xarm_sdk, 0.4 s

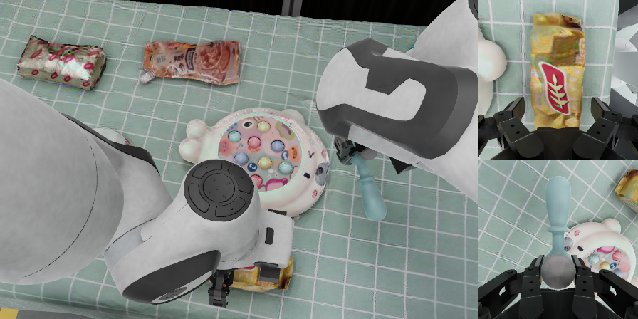R 474 -142 133, -1 21 -98, -54 82 18, 34. L 289 24 32, 0 0 -100, -100 -5 0, 83. Camera 115 -31 840, 40 8 -91, 19 -98 0
right.set_servo_cartesian([473.7, -142.2, 133.1, 169.6, 5.9, -147.9])
right.set_gripper_position(340)
left.set_servo_cartesian([288.8, 23.9, 31.9, 179.9, 0.0, -87.0])
left.set_gripper_position(830)

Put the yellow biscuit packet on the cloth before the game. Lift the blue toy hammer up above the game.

right.set_servo_cartesian([473.1, -142.3, 133.1, 169.7, 5.9, -147.9])
right.set_gripper_position(0)
left.set_servo_cartesian([288.9, 26.0, 54.0, 179.7, 0.1, -86.8])
left.set_gripper_position(751)
